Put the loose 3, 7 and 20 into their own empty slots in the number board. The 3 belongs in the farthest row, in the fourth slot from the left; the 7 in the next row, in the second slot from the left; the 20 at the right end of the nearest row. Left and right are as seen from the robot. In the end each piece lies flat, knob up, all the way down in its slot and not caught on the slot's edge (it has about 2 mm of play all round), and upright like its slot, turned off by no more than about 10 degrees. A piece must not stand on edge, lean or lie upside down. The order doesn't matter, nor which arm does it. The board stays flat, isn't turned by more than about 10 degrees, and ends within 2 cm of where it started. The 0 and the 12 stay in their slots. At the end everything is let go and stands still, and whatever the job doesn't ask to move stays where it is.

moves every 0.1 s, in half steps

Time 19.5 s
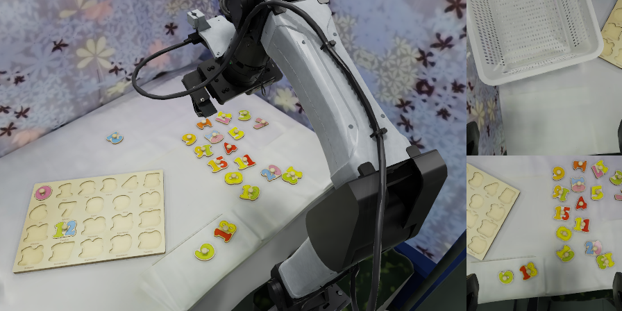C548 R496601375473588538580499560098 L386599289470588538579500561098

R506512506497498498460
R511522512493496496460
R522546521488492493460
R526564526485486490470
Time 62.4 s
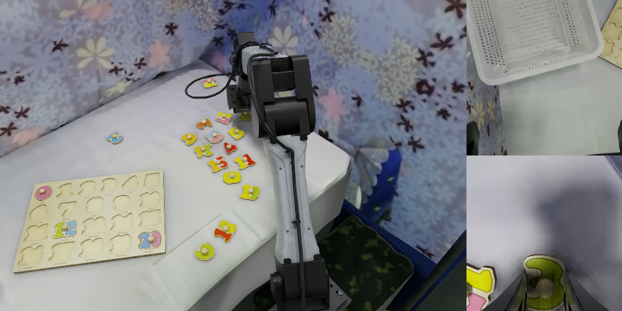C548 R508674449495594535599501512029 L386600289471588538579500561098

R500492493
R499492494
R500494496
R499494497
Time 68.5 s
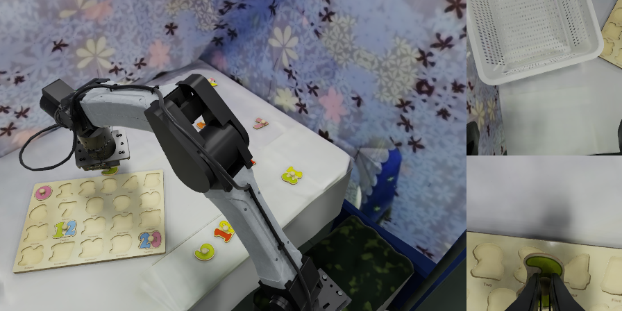C548 R432660389489594533596503526010 L386600289471588538579500561098

R483544497503504492492
R484542499502504494492
R487538501502504494492
R491540504503502492492
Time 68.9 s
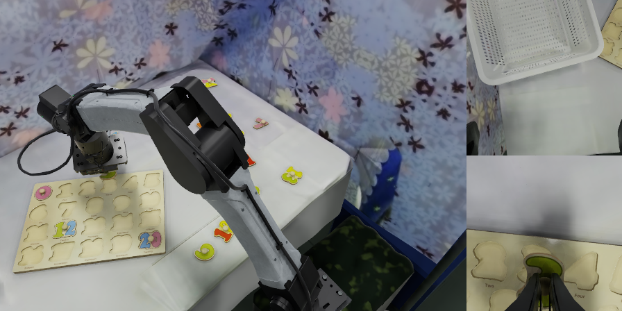C548 R431662388489594533597502526010 L386600289471588538579500561098

R491540504503502492492
R491538504503502492492
R493536503503502492492
R493534503503502492492
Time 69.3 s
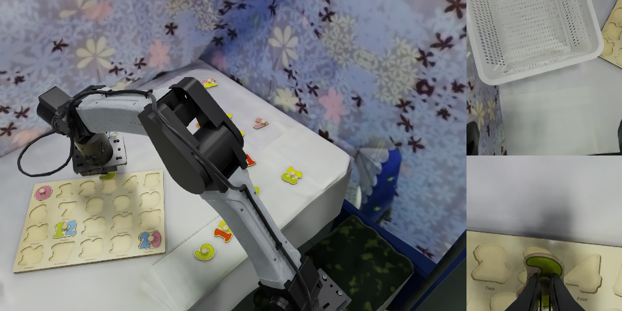C548 R430662388489594533597502526010 L386600289471588538579500561098

R493532503503502492492
R494532501503502492492
R494526501
R495510504
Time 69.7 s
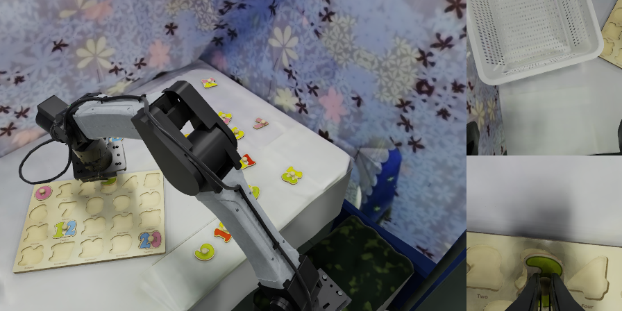C548 R430667388492594533597499525010 L386600289471588538579500561098

R497498505
R497496505
hold
hold
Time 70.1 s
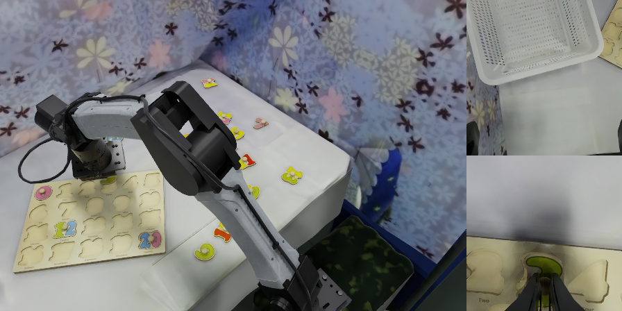C548 R430666389492594534597499525010 L386600289471588538579500561098

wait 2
R499506497
R498508496499498502492
R497512493
R499516490497496498492
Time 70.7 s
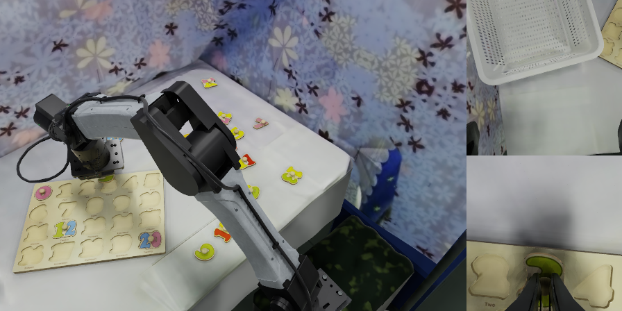C548 R428666389490593536597500525010 L386600289471588538579500561098

R503520488496496495492
R503522488496496495492
R503520488497496498492
R504518490497496498492
